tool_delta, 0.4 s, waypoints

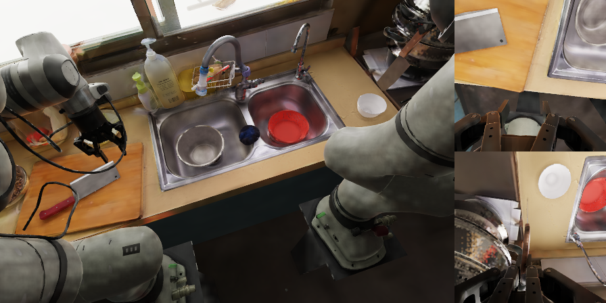R 561 522 707, -16 88 45, -97 -4 -26, 9. L -402 622 369, 14 94 -32, 92 -1 39, 54. Camera 831, -8 86 50, 100 9 0

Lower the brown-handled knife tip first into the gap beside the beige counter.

R526470514501500500491 L508464507508505519501
